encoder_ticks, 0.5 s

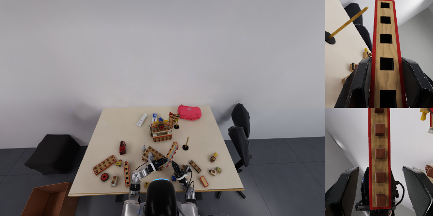R joints -3 -11 -5 -5 93 33 44, 272 -84 136, 69 46 56, 52 22 -83, 50. L joints -27 5 4 -18 -82 61 4, 287 -30 161, 51 -86 9, -52 -22 82, 32. Camera -61 -8 1004, 70 1 -72, 2 -100 1
2013,1919,1995,1993,3101,2429,2546,50,1737,2110,2091,1838,1110,2737,2093,32

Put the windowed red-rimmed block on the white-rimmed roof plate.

2011,1925,1999,1985,3101,2418,2541,50,1740,2107,2092,1838,1104,2738,2093,0
